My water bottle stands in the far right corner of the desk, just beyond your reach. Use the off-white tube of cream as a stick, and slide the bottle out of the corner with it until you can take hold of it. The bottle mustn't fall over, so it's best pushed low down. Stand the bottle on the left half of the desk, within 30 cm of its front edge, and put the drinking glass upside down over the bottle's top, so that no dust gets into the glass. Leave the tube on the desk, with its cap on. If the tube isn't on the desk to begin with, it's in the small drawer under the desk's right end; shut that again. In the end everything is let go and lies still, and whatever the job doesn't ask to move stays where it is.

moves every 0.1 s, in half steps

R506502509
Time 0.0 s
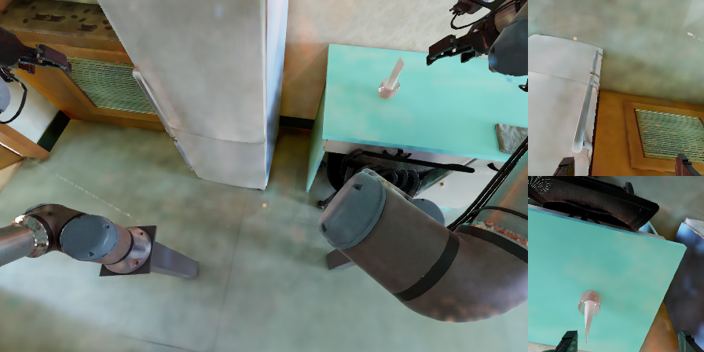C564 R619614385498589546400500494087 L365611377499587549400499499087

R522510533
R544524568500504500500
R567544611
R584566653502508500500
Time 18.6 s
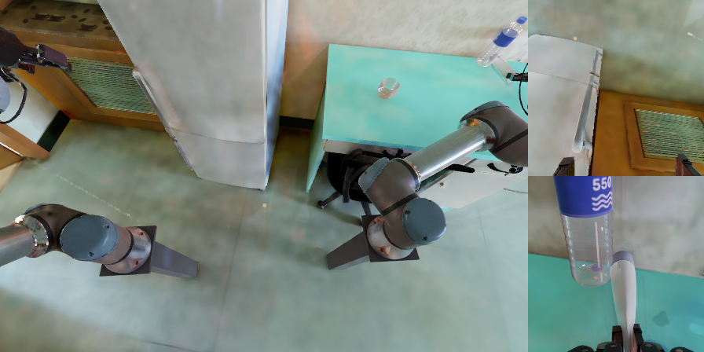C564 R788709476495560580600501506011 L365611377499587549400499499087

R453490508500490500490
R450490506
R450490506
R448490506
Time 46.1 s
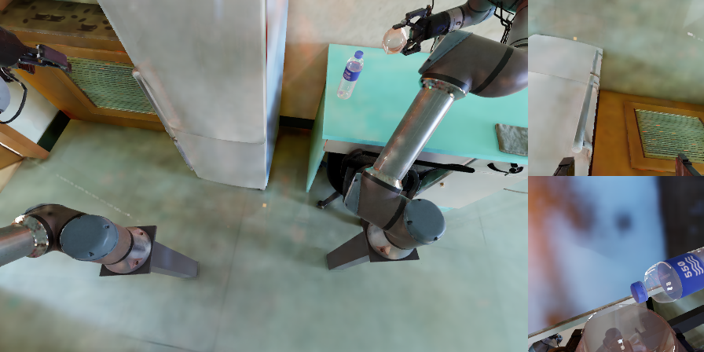C564 R616649456404523483527591469076 L365611377499587549400499499087

R459488499452502516490
R465490498460500513490
R461492498456502515490
R459492499452500516490
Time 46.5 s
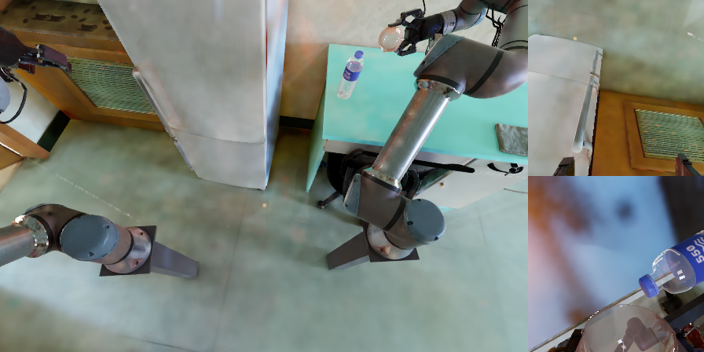C564 R612647456403513480521586453076 L365611377499587549400499499087

R465494500460500515490
R462496500456500515490
R459496499452500516490
R465498500460500513490
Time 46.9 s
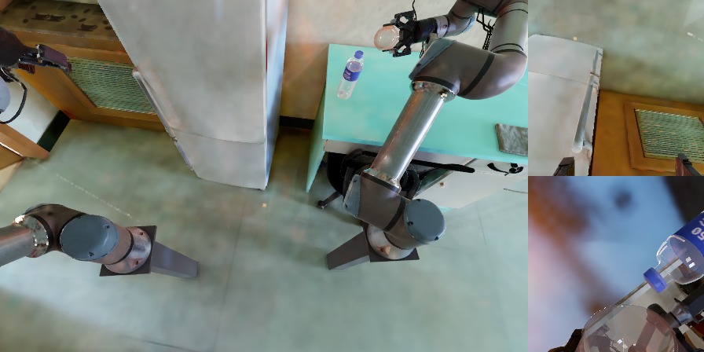C564 R608647456402503479516577438076 L365611377499587549400499499087

R464500500456502515490
R462500500452502516490
R467500499460502515490
R465504500456500515490
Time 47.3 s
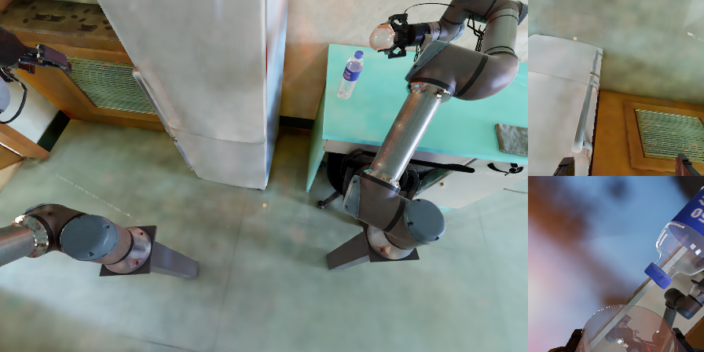C564 R603647456402493480511566425076 L365611377499587549400499499087

R464504500454500516490
R467504499460500515490
R467506499458500515490
R469506499460500515490
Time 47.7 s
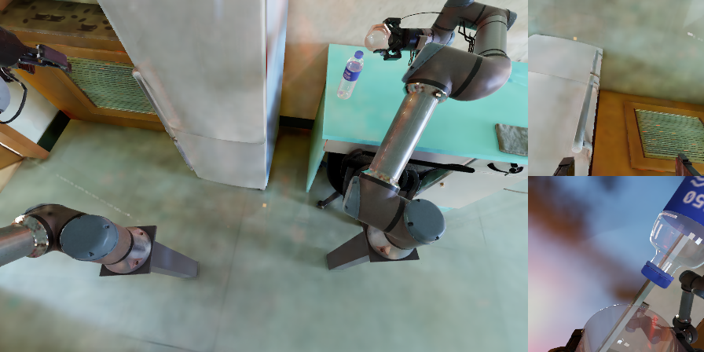C564 R600647456403484482507552415076 L365611377499587549400499499087

R469506499460500515490
R471506499460500513490
R472508501461500512490
R474508500463502512490
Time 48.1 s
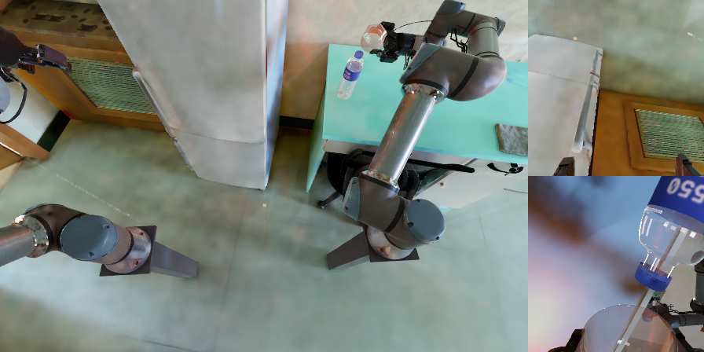C564 R596648456404476485505538408076 L365611377499587549400499499087

R476508500465502512490
R482506499475500508490
R484506501477500508490
R486506500479500507490
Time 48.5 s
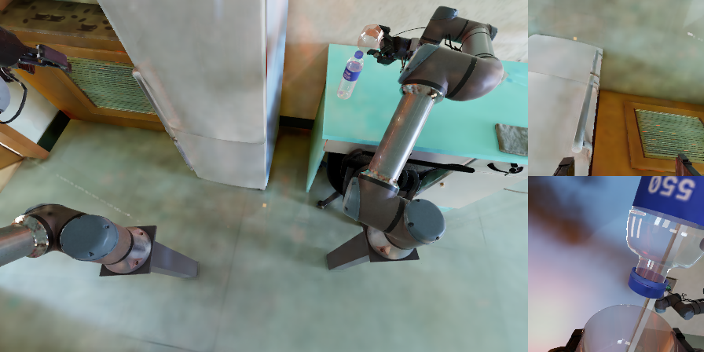C564 R594649456405471489503528404076 L365611377499587549400499499087

R486506500477500508490
R486506500477500508490
R488506500479500507490
R488504500481500507490
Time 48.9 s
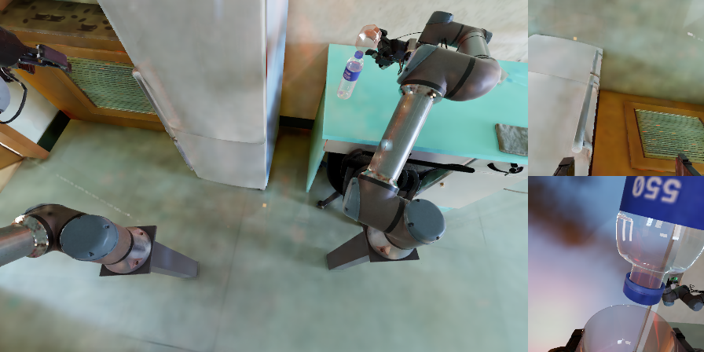C564 R593649456406467492502519402076 L365611377499587549400499499087

R490504500483500507490
R490504500485500507490
R492504499485500505490
R492504499487500504490
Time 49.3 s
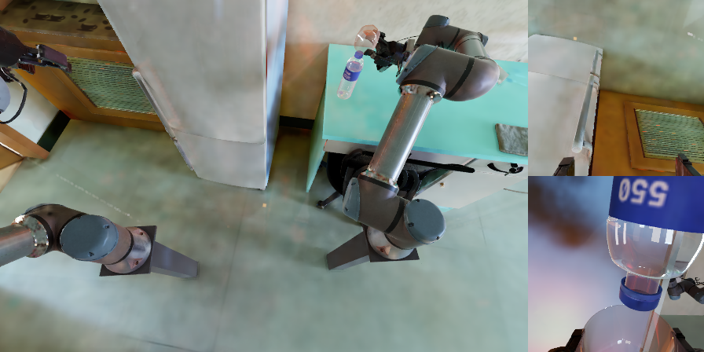C564 R591650456407465494501513401076 L365611377499587549400499499087

R492504499487500504490
R492504499487500504490
R492504499487500504490
R492504499487500504490
